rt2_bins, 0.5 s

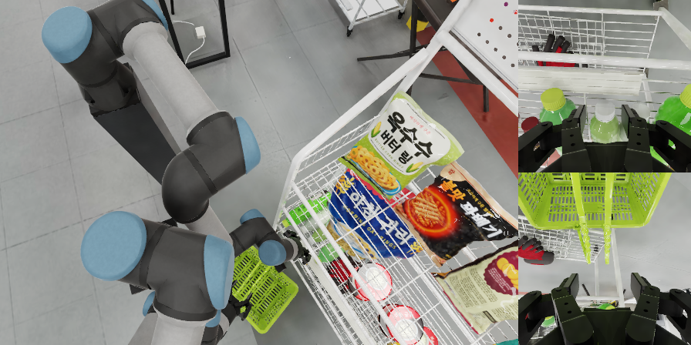R 140 -399 420, 60 39 -69, -50 87 5, 60. L 418 -334 448, 51 0 -86, -18 98 -11, 42. Camera 210 -397 1634, 12 32 -94, 93 -36 0

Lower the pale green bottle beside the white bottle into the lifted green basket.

0 128 127 126 127 128 125 75 133 128 130 138 122 128 130
